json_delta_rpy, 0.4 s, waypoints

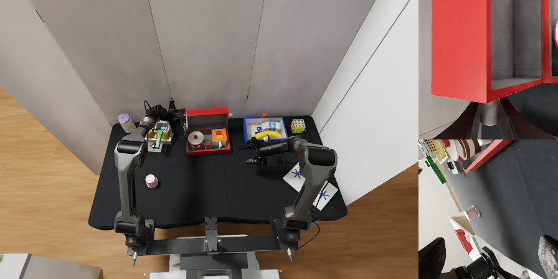R 312 -162 134, 8 87 -48, -36 -42 -83, 80. L 551 151 124, 49 -36 -80, -86 -5 -50, 16. Camera -199 -4 1042, 55 1 -83, -3 -100 -3

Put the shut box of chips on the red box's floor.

{"right": {"position": {"x": -0.7, "y": 2.5, "z": 3.0}, "rotation": {"roll": 2.0, "pitch": 0.0, "yaw": 0.0}}, "left": {"position": {"x": -0.1, "y": 0.0, "z": 0.0}, "rotation": {"roll": 0.2, "pitch": 0.0, "yaw": -0.1}, "grip": 0.00}}
